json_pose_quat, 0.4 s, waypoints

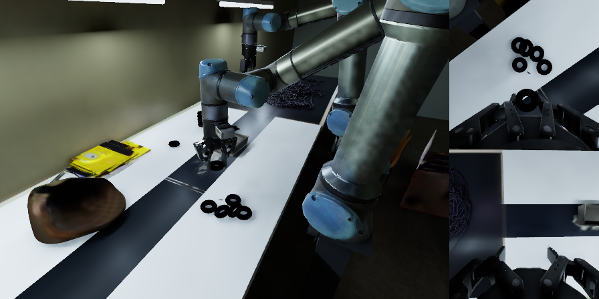R 570 -342 232, 0 0 -100, 1 100 0, 88. L 397 296 104, 0 0 -100, 59 81 0, 50. Camera 67 858 536, 41 -76 -50, -88 -47 0
{"right": {"position": [0.570, -0.342, 0.232], "rotation": [0.002, 0.004, 1.000, 0.000], "gripper": 0.088}, "left": {"position": [0.397, 0.296, 0.104], "rotation": [0.000, -0.308, -0.951, 0.002], "gripper": 0.050}}

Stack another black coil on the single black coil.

{"right": {"rotation": [-0.002, 0.004, 1.000, 0.000]}, "left": {"position": [0.550, 0.229, 0.114], "rotation": [-0.002, -0.218, -0.976, 0.003], "gripper": 0.030}}
